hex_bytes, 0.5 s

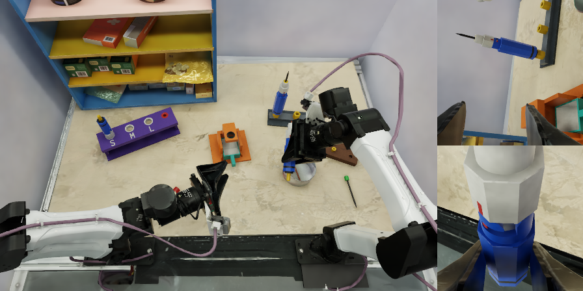R 196 748 377, -46 85 26, 89 45 8, 30. L 16 725 322, 89 5 45, 12 93 -34, 43. Camera 949, 0 87 49, 100 0 0

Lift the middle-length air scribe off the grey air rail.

5646087C68FF58F887FFF8588DB9CA84F9FE9EB7F0
